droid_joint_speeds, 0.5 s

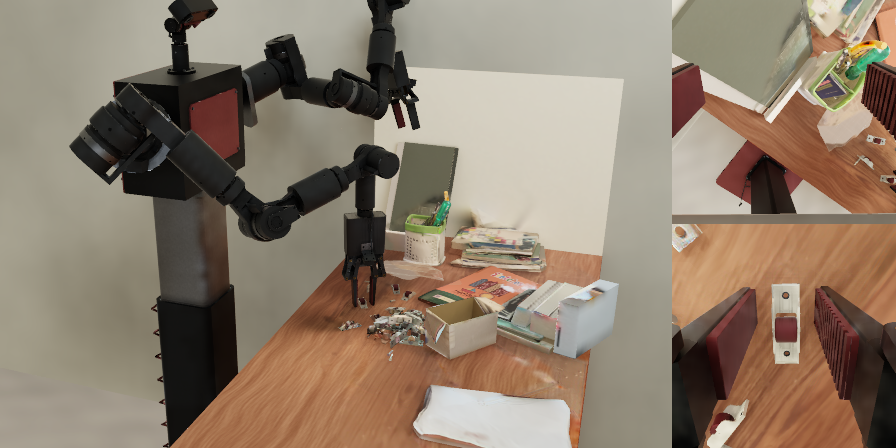R joints -39 101 73 -68 19 107 108, 395 6 21, 0 -1 -100, -84 -55 1, 34. L joints -15 103 -132 -113 108 141 37, 376 463 342, 29 2 -96, 63 -76 17, 86. Camera 938 -1676 860, -32 88 -34, 94 34 0

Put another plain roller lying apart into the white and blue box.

[0.03, -0.05, -0.09, 0.03, 0.10, -0.04, 0.06, 0.80, 0.00, 0.00, 0.00, 0.00, 0.00, 0.00, 0.00, 0.00]
